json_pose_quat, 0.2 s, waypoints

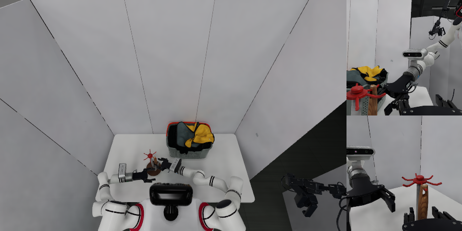R 362 110 193, 41 86 -31, 90 -43 0, 44. L 265 133 225, 13 -99 -4, -99 -13 4, 63. Camera -83 -23 1257, 65 2 -76, 0 -100 -2
{"right": {"position": [0.362, 0.110, 0.193], "rotation": [0.313, -0.683, -0.433, -0.499], "gripper": 0.044}, "left": {"position": [0.265, 0.133, 0.225], "rotation": [0.468, 0.552, -0.466, 0.509], "gripper": 0.063}}

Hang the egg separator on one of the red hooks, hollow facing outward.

{"right": {"position": [0.357, 0.093, 0.195], "rotation": [0.308, -0.686, -0.433, -0.497]}}
